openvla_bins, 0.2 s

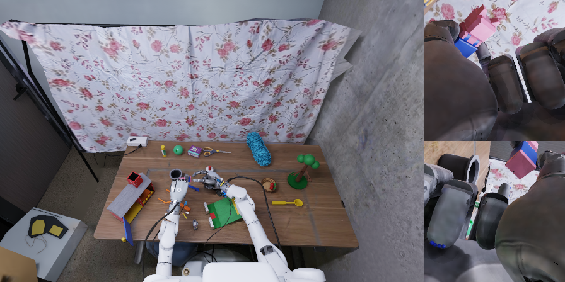R -101 218 1237, -98 19 -10, 14 24 -96, 45, tips -61 -140 231, -59 -195 231, -26 -143 131, -7 -150 124, 12 -154 121. L -151 223 1234, -9 -24 97, -4 -97 -25, 23, tips -52 149 226, -53 181 226, -20 146 129, -1 149 124, 18 153 119. Camera 1251, 0 -66 -75

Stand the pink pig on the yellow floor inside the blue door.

133 128 129 128 129 127 129 128 128 128 128 128 128 128 128 128 128 128 128 128 128 128 128 128 128 128 128 128 0 128 128 128 128 128 128 128 128 128 128 128 128 128 128 128
